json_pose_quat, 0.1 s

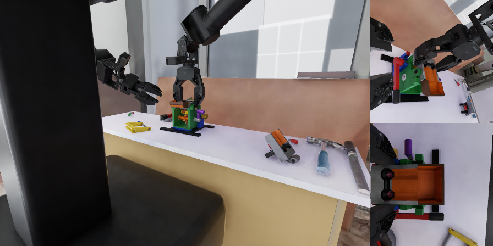R 310 -8 99, 0 0 -100, -7 100 0, 65. L 263 122 131, 53 -72 -45, -83 -32 -46, 41. Camera -368 -459 231, 80 55 -25, 57 -82 0
{"right": {"position": [0.310, -0.008, 0.099], "rotation": [0.000, -0.034, 0.999, -0.002], "gripper": 0.065}, "left": {"position": [0.263, 0.122, 0.131], "rotation": [0.104, 0.627, -0.575, 0.515], "gripper": 0.041}}

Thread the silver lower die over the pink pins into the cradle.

{"right": {"rotation": [0.001, -0.034, 0.999, -0.002], "gripper": 0.079}, "left": {"position": [0.264, 0.122, 0.131]}}
